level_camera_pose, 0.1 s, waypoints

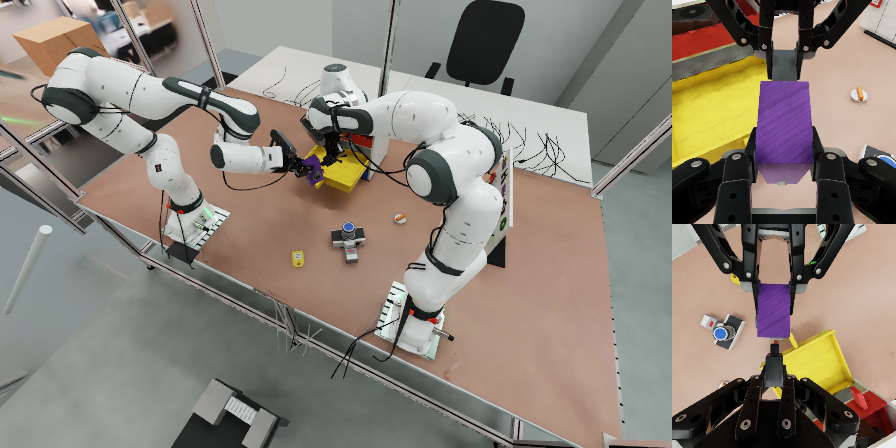R -18 751 873, -5 100 4, -55 -6 83, 27. L -104 738 814, 69 54 48, 56 3 -83, 37. Camera 1069, 0 81 59, 100 0 0
R495688468495600504445494583027 L474684454569554548556503417037

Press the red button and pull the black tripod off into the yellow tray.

R503688475492599512444486581000 L474684453570553548556502417000
